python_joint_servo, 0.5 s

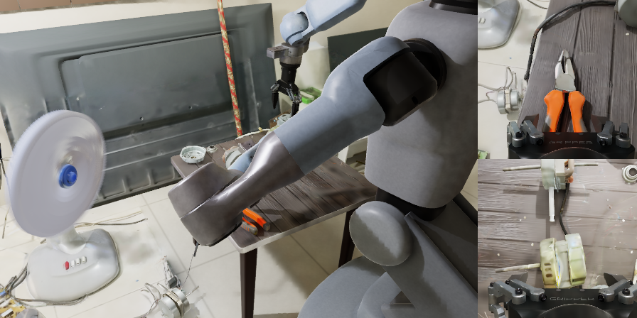R joints -128 -68 60 69 69 -20 -48, 575 -205 572, 0 10 -100, 99 -16 -2, 103. L joints 23 -41 47 -112 -102 18 -65, 408 147 428, 43 -2 -90, -6 -100 0, 75. Camera -285 779 1196, 63 -57 -53, -67 -74 0
right.servo_j([-2.238, -1.183, 1.044, 1.209, 1.197, -0.357, -0.834])
right.gripper.move(0.103)
left.servo_j([0.406, -0.721, 0.823, -1.959, -1.784, 0.310, -1.129])
left.gripper.move(0.075)

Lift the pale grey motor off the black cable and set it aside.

left.servo_j([0.381, -0.706, 0.799, -2.032, -1.844, 0.325, -1.203])
left.gripper.move(0.080)
